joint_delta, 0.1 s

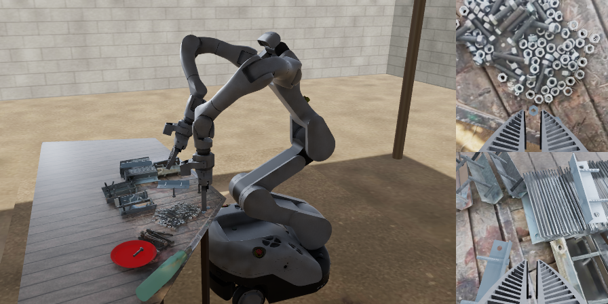R joints 63 -28 -144 -129 160 28 -50, 482 -119 79, 42 -7 -91, -16 -99 1, 12. L joints -64 47 149 -106 -139 39 29, 412 261 32, 0 0 -100, -28 -96 0, 22. Base. Camera 842 1792 854, -31 -89 -34, -94 33 0

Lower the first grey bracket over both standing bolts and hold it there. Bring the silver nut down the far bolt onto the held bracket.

R491517502504508527495501 L500500500500500500500502 B500500500
